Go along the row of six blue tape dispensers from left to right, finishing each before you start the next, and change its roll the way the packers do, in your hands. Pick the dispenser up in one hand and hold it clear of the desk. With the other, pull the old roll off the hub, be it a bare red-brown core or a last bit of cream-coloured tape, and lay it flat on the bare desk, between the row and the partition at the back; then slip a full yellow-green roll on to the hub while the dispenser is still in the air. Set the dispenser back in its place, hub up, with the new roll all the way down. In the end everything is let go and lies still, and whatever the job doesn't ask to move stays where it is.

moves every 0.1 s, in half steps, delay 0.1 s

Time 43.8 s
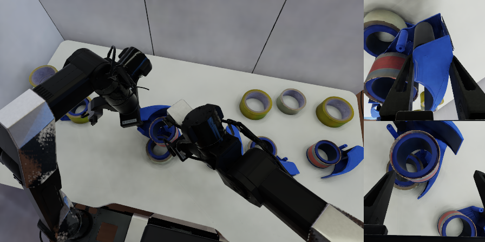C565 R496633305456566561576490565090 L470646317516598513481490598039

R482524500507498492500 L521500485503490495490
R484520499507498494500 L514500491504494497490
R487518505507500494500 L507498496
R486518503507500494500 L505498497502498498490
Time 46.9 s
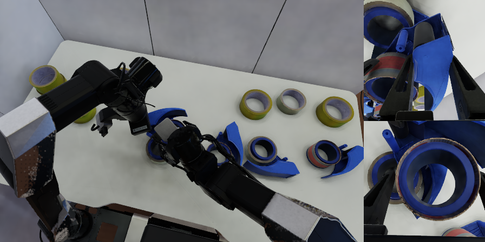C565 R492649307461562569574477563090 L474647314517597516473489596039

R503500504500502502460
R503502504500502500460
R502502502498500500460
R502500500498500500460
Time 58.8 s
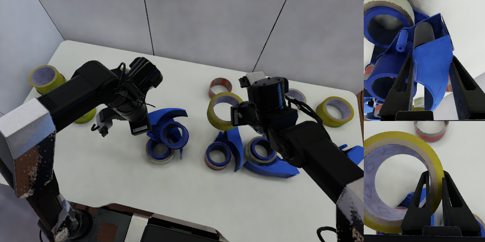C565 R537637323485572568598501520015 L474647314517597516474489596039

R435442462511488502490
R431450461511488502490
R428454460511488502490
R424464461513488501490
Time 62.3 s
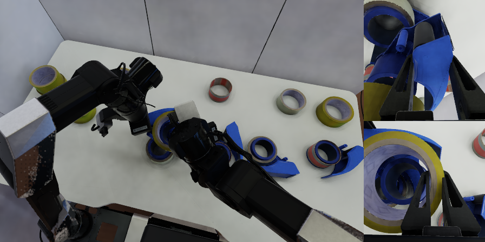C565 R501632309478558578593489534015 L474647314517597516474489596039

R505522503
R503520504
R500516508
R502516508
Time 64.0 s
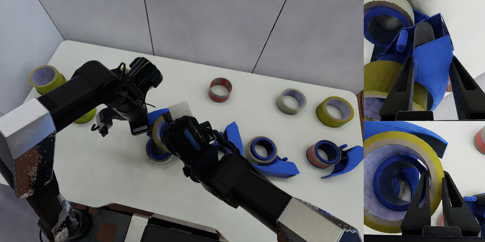C565 R501639310483563576593484533015 L474647314517597516474489596039

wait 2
R500506500497502495490
R500510502496504489490
R499512504496504489490
R498516502496502489490
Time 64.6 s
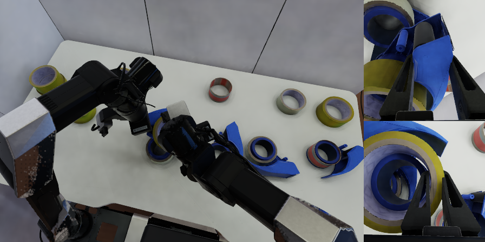C565 R501639310488565575592480532015 L474647314517597516474489596039

R498512502497502495490
R496506501
R498502500500500500514
R500500500500500500508
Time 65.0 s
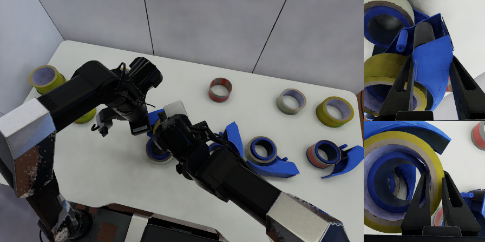C565 R501641311490566574592478532016 L474647314517597516474489596039

R500500500500500500506
hold
hold
hold
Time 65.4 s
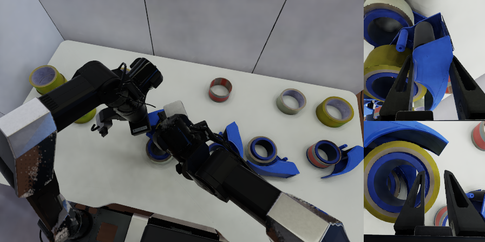C565 R501641311490566574592478532023 L474647314516597516474489596039

R499484496
R496468493
R497460476502504510500 L495498503498502498490
R502464461502508518500 L489498506498504500490
R515478444503508524500 L467496519497514505490
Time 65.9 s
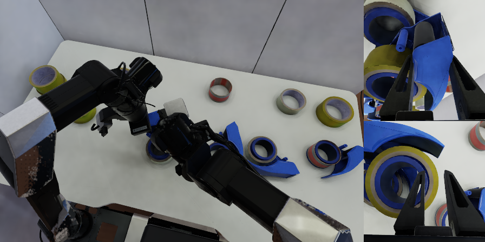C565 R501635307489566575594483528023 L473647315517597515475490596039

R521484436506508529500 L451494529494526509490
R523488444505506523500 L438496535494528509490
R519484455506502517500 L438500537496528509490
R511486475504500509500 L436508534498528509490
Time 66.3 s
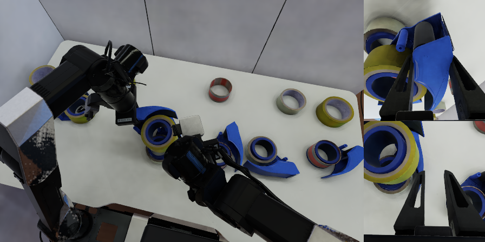C565 R504634298483561577597498523023 L463645320514599509499491600039

R505494487 L436514534498530509490
R501496496 L433522532498530509490
L436526534496528511490
L439532531494528511490
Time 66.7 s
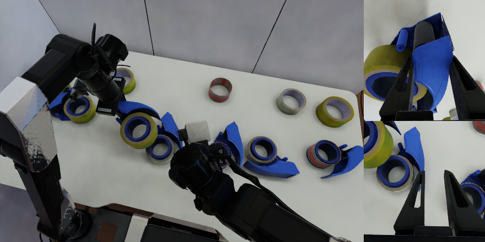C565 R505632297482560578597499523023 L451648327510599507524491597039

R500504500 L441538533494528511490
L443544532495528513490
L448546535495528513490
L460548525494524511490
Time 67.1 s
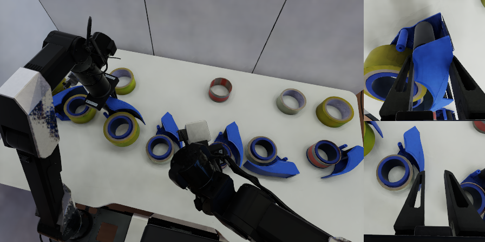C565 R505633297482560578597499523023 L441655334504600503546496589039

L468550515494518509490
L480540502495510505490
L487532497496502503490
L492522493
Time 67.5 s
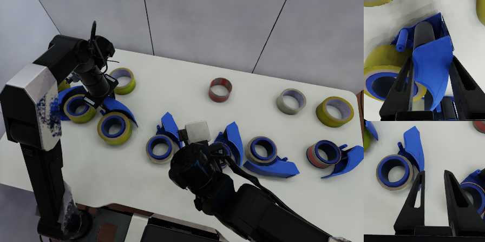C565 R505633297482560578597499523023 L438662337501600502553497585039

L492516493
L492510493
L495506495
L495502495496500503515
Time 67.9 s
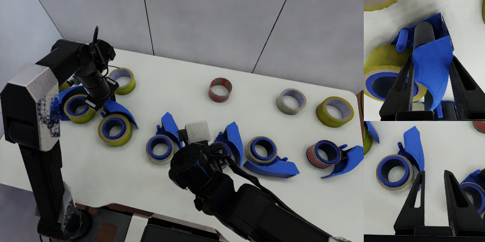C565 R505633297482560578597499523023 L438664336501600502553498585039

L495502495496500503515
L495504497498500502513
L495506495
L495504495
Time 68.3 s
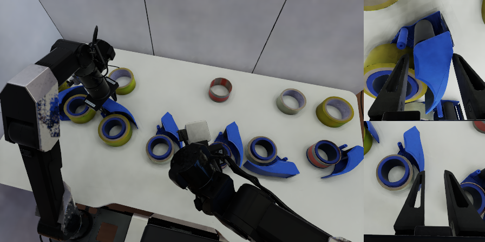C565 R505633297482560578597499523023 L438664336501600502553498585052

L498502498
hold
R494522501502508502500 L498484500
R486542503502516502500 L498466500498502500500
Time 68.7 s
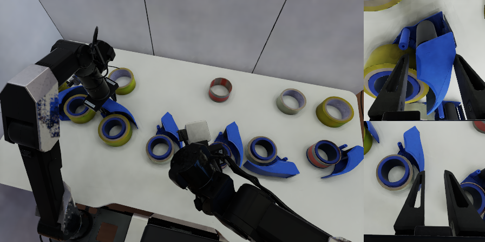C565 R505633297483559579598501520023 L437663335500600501553499585052

R478566501502518498500 L502452502502510500500
R472578502504520497500 L507448503508516500500
R470582502504522497500 L510460498512526500500
R468584503504522497500 L511472496514534497500
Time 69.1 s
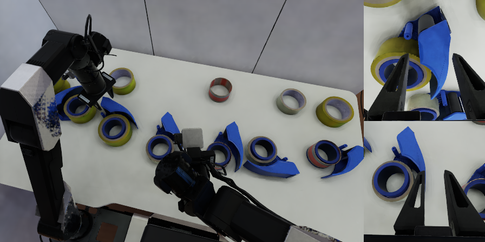C565 R502644299496555583600502503023 L437655335500600504562497578052

R471574500503518495500 L512478491514534497540
R477566499501514496500 L514482487513534495540
R484542499499506496500 L515482485513536495531
R490522500 L513482483514534497512
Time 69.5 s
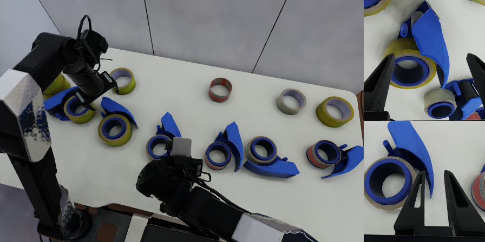C565 R499655299506554584600501493023 L439651334504599513580489559093

R494506499 L513484483514534497500
L515484483514534497500
R498498498 L515484483513534495500
R498496498 L514486481515536495500
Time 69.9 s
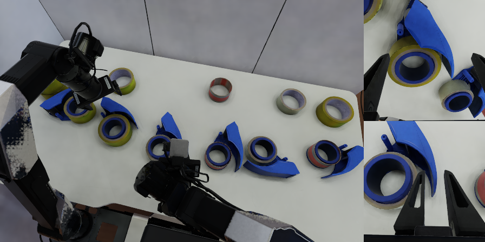C565 R498656299506555584600500493023 L440648332510597521592483536096

R498496498 L512486481516534497500
L514486479514534497500
L514486481514534497500
L510486481514534497500
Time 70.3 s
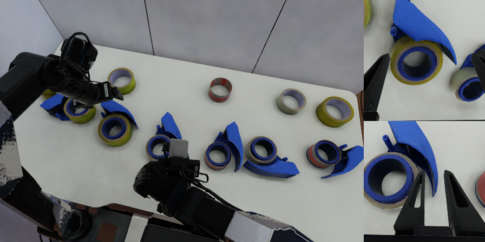C565 R498656299506554584600501493023 L442645329517594528597479511096

L510486481513534495500
L511486483513534495500
L511486483514534497500
L510486481514534497500
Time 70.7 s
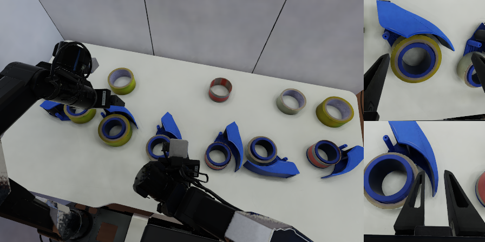C565 R498656299505554584600501493023 L445643326527591532596478483096

L510486481514532497500
L510486481514532497500
L513486483514534497500
L511488483514534497500
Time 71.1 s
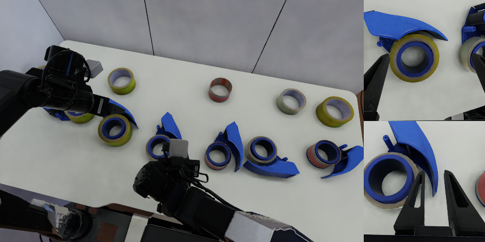C565 R498656299506554584600501493023 L447640322536588533588480458096

L511488483514534497500
L510488481514532497500
L512488481513532495500
L512488479511534496500
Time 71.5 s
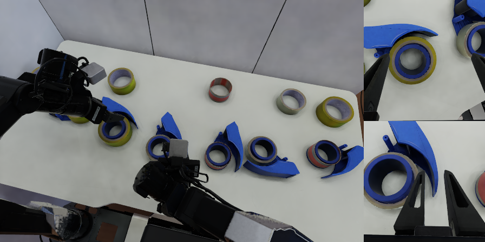C565 R498656299506554584600501493023 L450638319545584531574484435096

L510488480512534498500
L510488481514532497500
L513486483514532497500
L511486485514530497500
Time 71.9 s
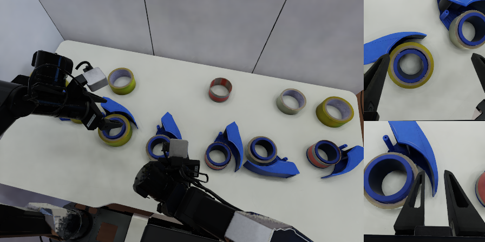C565 R498656299506554584600501493023 L452635316553580527556491418096

L508490490508520498500
L507490492506518499500
L510492490507524496500
L511494492507522496500
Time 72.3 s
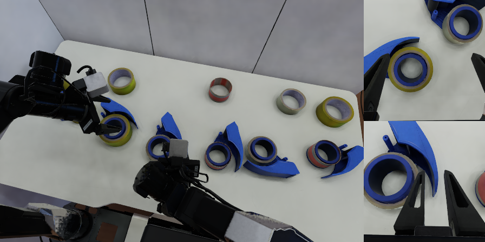C565 R498656299506554584600501493023 L454634313558578523541496409096

L508496490506520499500
L508492490508520498500
L507494494504514499500
L504498497
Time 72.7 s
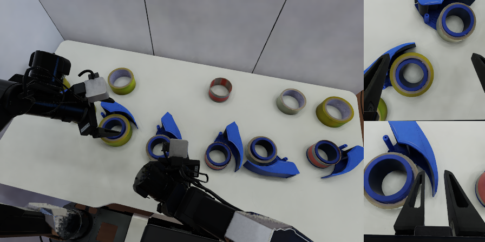C565 R498656299506554584600501493023 L455633312561577519529501404096

hold
hold
hold
R505510503500502500500
R509518504502504500500
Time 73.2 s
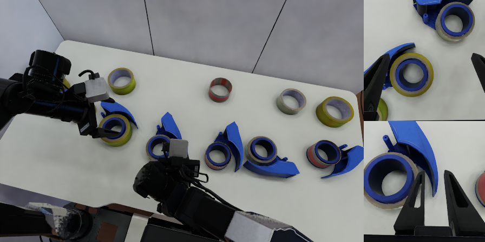C565 R498656299505554584600501493023 L455633312561577519529500404096

R511526504
R511534502
R508536500
R506536501
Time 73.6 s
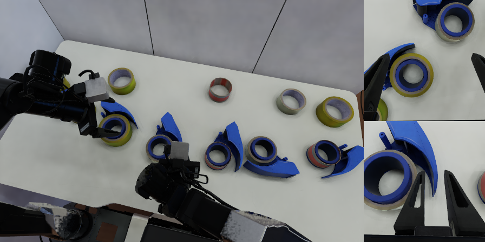C565 R499660299506553585600502492023 L455633312561577518529500404096

R507536503
R507538503
R507536503
R506532501
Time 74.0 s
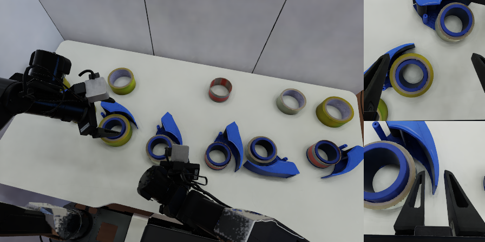C565 R499665299506553585600502492023 L455633312561577518529500404096

R506522501
R505516503
R505508503
R505506503
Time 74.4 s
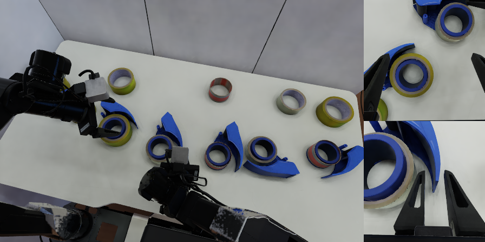C565 R499668299506553584600501492023 L455633312561577518529500404096

R507504503
R505504503
R504504501498500500477
R502502502498500500477
R502500502500500500489
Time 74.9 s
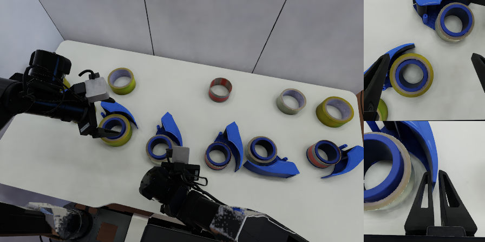C565 R499668299507553584600501491004 L455633312561577518529500404096

hold
hold
hold
R498484500
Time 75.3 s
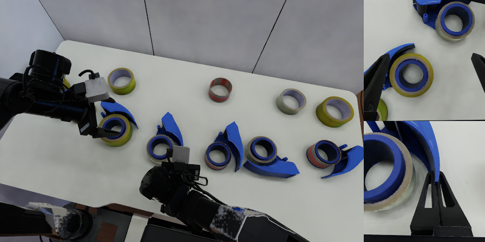C565 R499668299507553584600501491004 L455633312561577518529500404096

R496468501
R489452508500498502496
R479436517501496504496
R469430529504494507496
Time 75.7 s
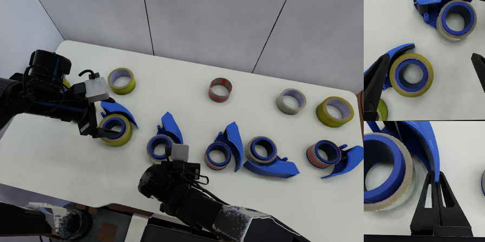C565 R499664300507556583600497493004 L455633312561577518529500404096

R465432536504492507497
R463438540503492505496 L502502500
R463442540503492505496 L502504502
R473460528503496505497 L502504500
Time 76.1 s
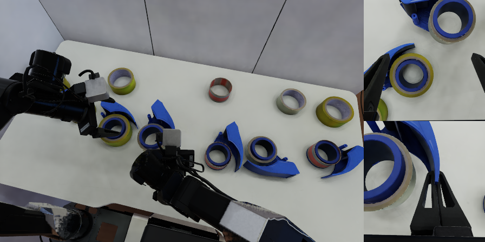C565 R493653306501555583600498500004 L455633312561577519529500404096

R477472525503496505496 L512512500
R477478525503494504496 L520518500
R477476525503496505496 L522520499
R482480520 L516516499
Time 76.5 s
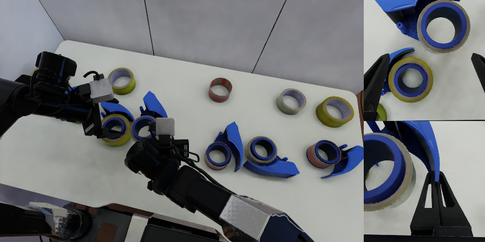C565 R489649310498555584600500503004 L458635312562576518529500404096

R487486515 L514516499
R490492510500498502496 L514514499
R491494508 L512514500
R491490508 L512514500
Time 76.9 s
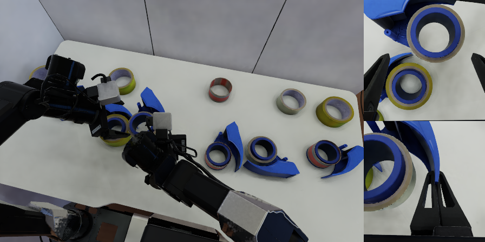C565 R488649312498555583600499503004 L461637312562576518528500404096

R491490508 L512514500
R489490506503498504496 L512514500
R491490504 L506510501
R493490504 L502506500
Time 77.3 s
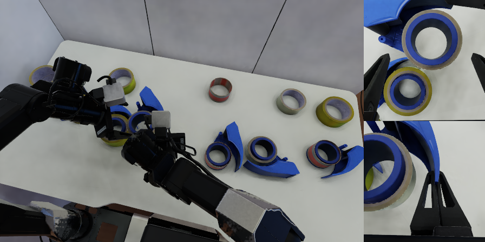C565 R487649313497555583600499504004 L463639312562576518528500404096

R495486503
R495486503
R494486501
R494486501
R496488501
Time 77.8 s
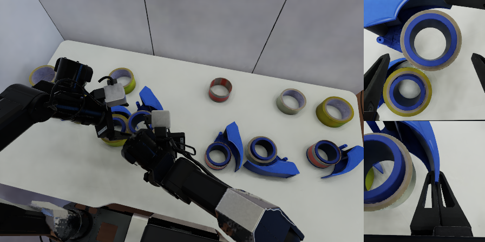C565 R487649314497555584600499504004 L463639312562577518528500404096

R496492501
R498494498
hold
hold
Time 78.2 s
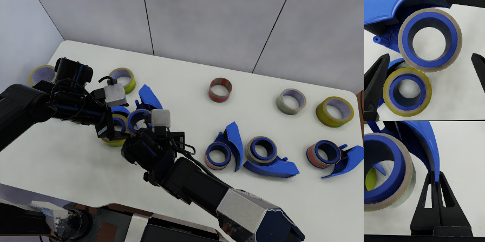C565 R487647314496554584600500504004 L463639312562577518528500404096

hold
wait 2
L498502498500498498500
L496506499
L495518497500498498500
